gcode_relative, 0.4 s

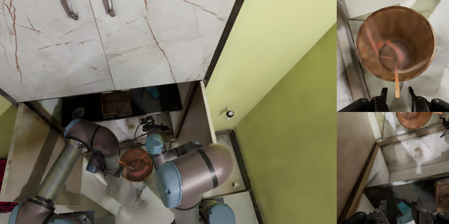R 474 -93 975, 57 -10 -82, 17 99 0, 44. L 439 206 409, -4 -19 -98, -97 26 -1, 35. Camera 52 -32 2183, 38 -10 -92, -9 -99 7

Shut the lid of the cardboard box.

T1 G91 G1 X0.0 Y0.0 Z0.0 A0.0 B0.0 C0.0 S43.4
T2 G91 G1 X9.9 Y24.9 Z81.1 A-10.4 B-10.6 C1.3 S35.3
